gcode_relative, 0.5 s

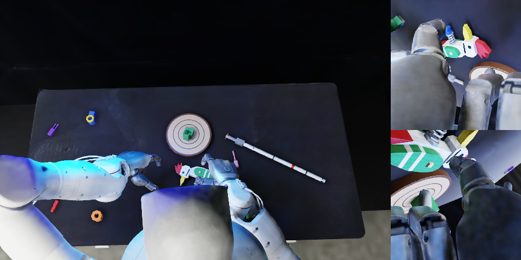R 366 -25 67, 18 46 -87, -94 35 -1, 41, tips -50 -69 202, -48 -120 202, -26 -75 100, -5 -78 94, 13 -85 83. L 336 135 113, -26 -35 -90, 96 1 -29, 78, tips -54 54 199, -55 144 199, -25 76 99, -4 79 94, 15 84 84. Camera 67 -8 1231, 36 0 -93, -1 -100 -1

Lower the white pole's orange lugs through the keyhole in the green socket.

T1 G91 G1 X-0.8 Y-2.9 Z11.7 A0.0 B0.0 C0.0 S44.2
T1 M100 (thumb) -0.4 0.9 0.2
T2 G91 G1 X0.0 Y0.0 Z0.0 A0.0 B0.0 C0.0 S79.7
